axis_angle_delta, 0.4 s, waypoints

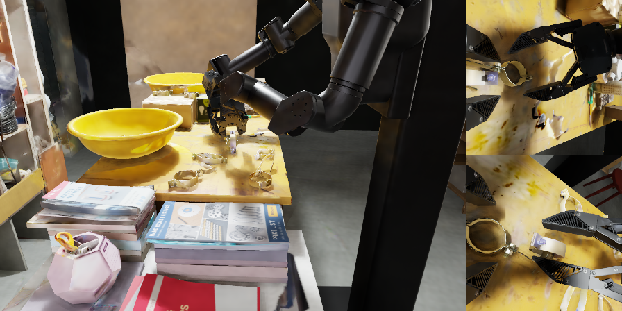R 339 -284 30, -37 52 -77, 91 39 -17, 76. L 328 -214 66, 0 -77 -64, -100 -4 5, 47. Camera 291 1002 459, 3 -93 -37, -100 -3 1

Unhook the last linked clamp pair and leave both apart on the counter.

right position: -0.2 0.8 -0.8; rotation: 0.67 -0.04 -0.74 2.0; gripper: 3.6
left position: 0.0 -0.2 -0.6; rotation: -0.74 0.68 0.04 0.2; gripper: 0.4
